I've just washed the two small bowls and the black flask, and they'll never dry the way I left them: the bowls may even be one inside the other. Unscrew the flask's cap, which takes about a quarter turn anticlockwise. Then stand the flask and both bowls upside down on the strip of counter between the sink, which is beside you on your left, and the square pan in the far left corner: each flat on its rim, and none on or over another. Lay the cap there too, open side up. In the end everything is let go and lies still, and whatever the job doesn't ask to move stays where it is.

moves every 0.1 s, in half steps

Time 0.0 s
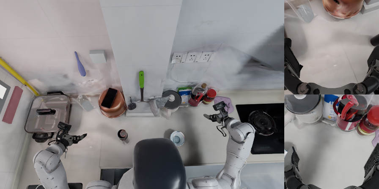C563 R614758350466557574590498543121e620765239 L395754316528558576594498467121e403760207

R482500491498498504500 L510506497497494486500
R467500482496494508500 L520514495493488470500
R459500478494492508500e523480471 L524520491490486463500e502486464
R461502478494492508500e532470466 L524522491490488463500e494476456
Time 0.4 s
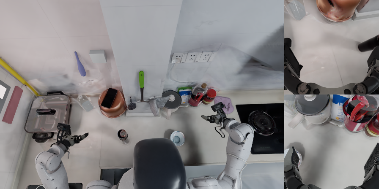C563 R608757347460557572589505546121e622764237 L399756315534555577594477475121e404760204

R461506476492492506500 L523526489488488467500
R459506476492492508500 L523524489488486465500
R457502478494492508500e521476475 L526520491490486463500e506488468
R457502478494492508500e528468469 L526518491490488463500e504482466
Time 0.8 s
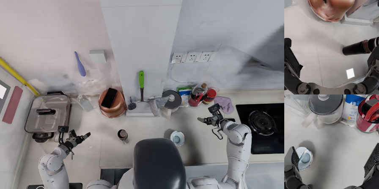C563 R599757343452557567585512550121e625760233 L404759314540550576586452486121e406759198

R459508474492492506500 L525524489488490465500
R459504476494492506500 L524522491490488465500
R457502478494492508500e517478481 L524522491488488463500
R457502478494492510500e521470479 L524520491488488463500e511496481
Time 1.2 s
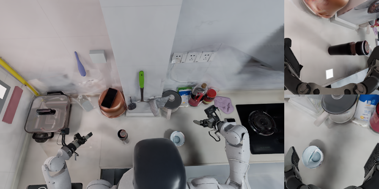C563 R591757339445556562582520554121e628757230 L409763312546545576572430498121e409759195

R461506476492492506500 L524518491488488465500e507492480
R461504476494492508500 L525522489484490465500
R457502476494492508500 L526520491486492463500
R457504476494492508500e511484489 L524520491486492463500
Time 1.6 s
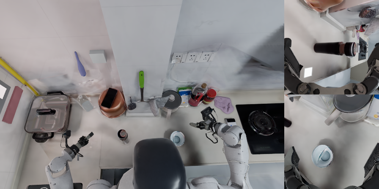C563 R583757334439555556577527558121e629754228 L413767310552540576552415510121e411759192

R455502476494492510500e515478489 L524520491484492463500
R459504476492492508500 L524518493484492465500
R459502478494492508500 L524518493484492465500
R457502478494492508500 L526518493484492465500
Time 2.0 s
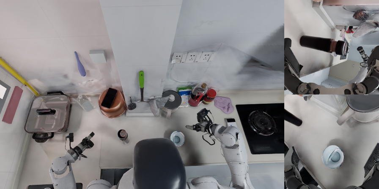C563 R575757330433554551572534560121e631752226 L418770309557535574528407523121e415761191

R457502478494492510500 L524518493484494465500e512502493
R457502478494492510500 L524518493484494465500e510502493
R457500478494492510500e506490496 L522522491482494465500
R455498476494492510500e508488496 L524520491482494465500
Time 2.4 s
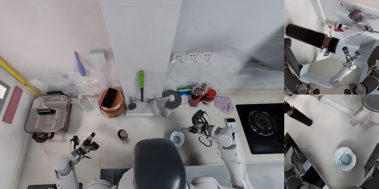C563 R566756326426551545566541562121e631752226 L423774307562529573503407535121e418762190

R457504476494492508500 L524518491480496465500
R457504476494492508500 L524518493480496465500
R457502476494492508500 L524518493482496465500
R457500478494492510500 L524518493482496465500
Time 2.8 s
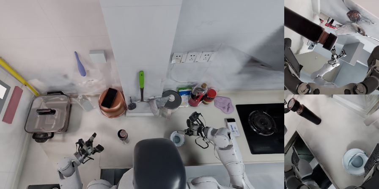C563 R558757321422549538561548564121e631751226 L428777306567523571479415548121e421764190

R459498480496492510500 L524518493480498465500
R463498482496492508500 L524516493480498467500
R473498487496494506500 L524516495480500467500
R480498491 L524518495478500467500e496498498
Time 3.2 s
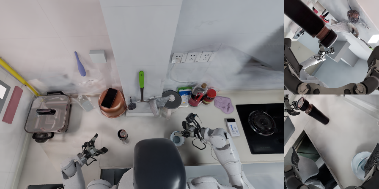C563 R552756318418546534555552565121e631752227 L433780305571517569459431559121e424766191

R484498491498498502500 L524518493478500467500e490492496
R484500491498498504500 L525522489476502469500
R484500491 L522520491475502471500
R484500491498496504500 L520516493479502473500
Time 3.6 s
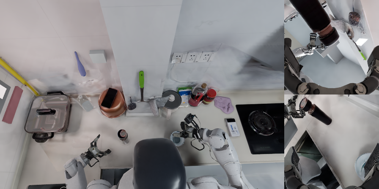C563 R549756316416545532554554565121e631752227 L437784303575512565447452570121e424766191

R484500491 L520514495481502473500e486492497
R486500493498496502500 L520516495481502473500e476486495
R484498493498498504500 L520520491479504477500
R484498491 L520518491479504475500
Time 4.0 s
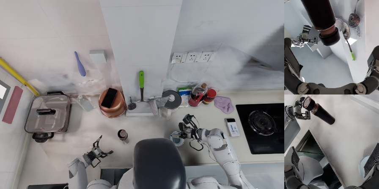C563 R546756315415543530551556565121e631752228 L441786302577506563440472575121e420764190

R484500491498498504500 L520516491481504477500
R486502493 L518518491483504481500
R490500496498498502500 L514514493487502485500e472482499
R494498498 L508510494492502494500e470480499
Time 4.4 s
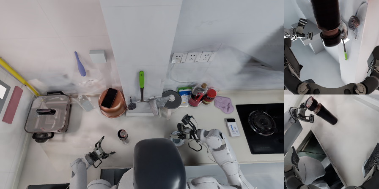C563 R544756314414542528550558565121e631753228 L444788301578502562439487578121e415761190

L508510494492502494500
L508508494490502492500
L510508497491502490500e474484503
L508506498493502490500e464476506
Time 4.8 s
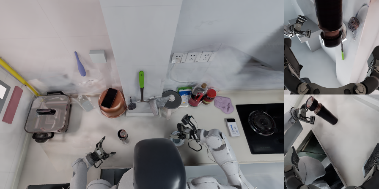C563 R544756314414542528550558565121e631752228 L445788301579500561439495579121e412759191

L508512492490504492500
L506508494494500496500
L502504498e490492500
Le488492501
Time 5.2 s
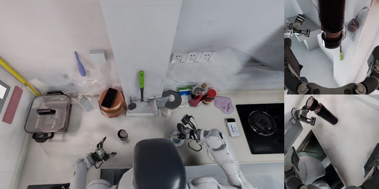C563 R544756314414542528550558565121e631752228 L446790300579500561439499579121e409757191

hold
hold
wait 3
L523504515
L545508530
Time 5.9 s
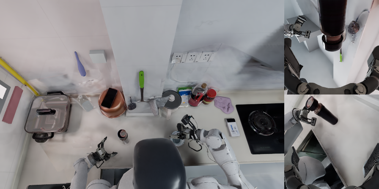C563 R544756314414542528550558565121e631752228 L448791302579501561439500579121e408757192

L558504539e490514534
L558504541e480508537
L560506537
L558502539
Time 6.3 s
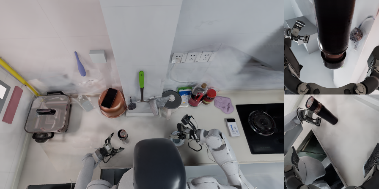C563 R544756314414542528550558565121e631752228 L458793309579501561439500579121e408760198

L554496541e496516540
L550494539e488510539
L535498520
L527498517
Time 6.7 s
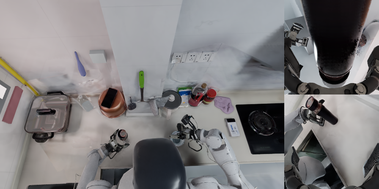C563 R544756314414542528550558565121e631752228 L468792316579500561439500579121e407763204

L525498519
L517496515e491502520
L508498506500500500460e487494513
L502500500500502502460
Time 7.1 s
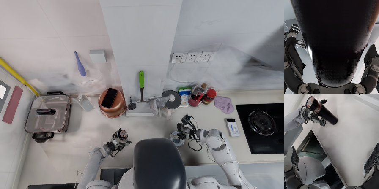C563 R544756314414542528550558565121e631752228 L470792318579500561439500579100e407764206

L502500502500502500460
L500500502500500500460
L500500500500500500460
L500500500500500500460
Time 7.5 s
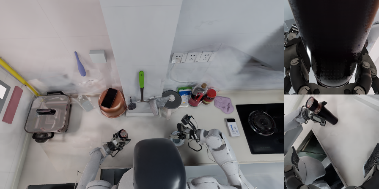C563 R544756314414542528550558565121e631752228 L470792318579500561439500579080e407763207

L500500500500500500460
L500474500
L500450500
L500456500
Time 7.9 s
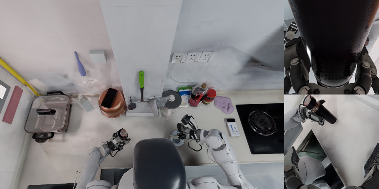C563 R544756314414542528550558565121e631752228 L470787318579501561439500579080e406762206

L500480500
hold
L500494502
L500494502
L500494502
L500494502
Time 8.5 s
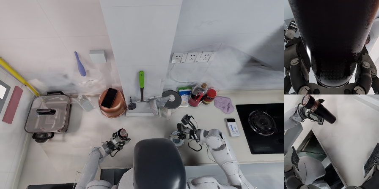C563 R544756314414542528550558565121e631752228 L470786318579500561439500579080e405762205

hold
hold
hold
hold
R472506495496502506479 L494498502509496512490
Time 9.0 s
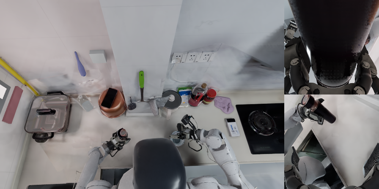C563 R543756314414542529550558564118e630753228 L470786318579501561439498579080e405762205

R444512489490506509479 L490494502519492523490
R429514482485508511486 L486492501523490527490
R427512482485508511500 L486494499521490527490
R427512482485506511500 L486494499521490527490
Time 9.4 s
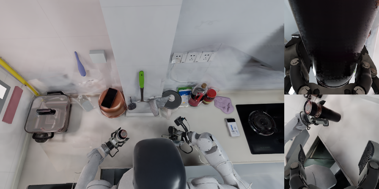C563 R530759312413539530549568554101e628756230 L467785319574506567436474572080e405759202

R427512484485506511500 L488494499521490527490
R427510484487506511500 L488494499519490529490
R427508484487506513500 L486494499519490529490
R427508484485508513500 L486494499518492531490
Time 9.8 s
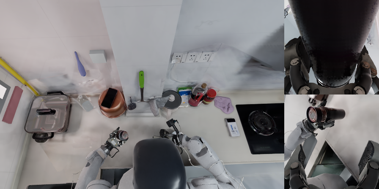C563 R517762309412535532547577544101e622763233 L465783319567510573440451562080e404757198

R427510484485508513500 L486496501516492531490
R425508482485506513500 L486494501516492531490
R425510482485506513500 L486494501516492531490
R425508484485508513500 L486494499516492533490
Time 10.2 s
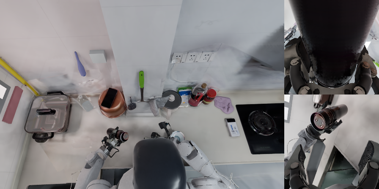C563 R502765307411532534543584533101e613771234 L462782320560516579450431552080e402754196

R427510484485508513500 L486494501516494533490
R429510484485506513500 L486494501514494533490
R437510487487506511500 L486494501512494531490
R458506492492504508500 L492496500509496518490
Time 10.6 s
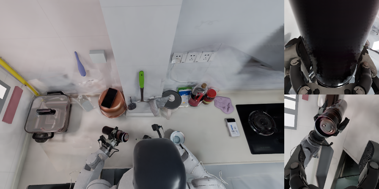C563 R490766304411528536538590523101e602778233 L459780320553520582465417543080e401751195

R472504495494502506500 L490496500509496522490
R478506497494504504500 L486496501510496531490
R474508495494504504500 L490492502511496525490
R474508495494502504500 L492496502507498516490
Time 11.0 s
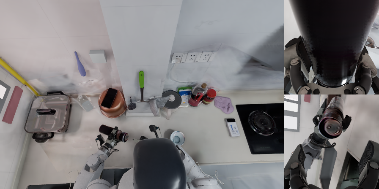C563 R485767303411527537535591519101e598780233 L457779321548523585479409537080e400749194

R476508495494502504500 L494500500503498510490
R480506497e475510489 L494500500504498508490e504500494
R484504497496502502500 L496500500504498508490
R486504497 L496498500502498506490
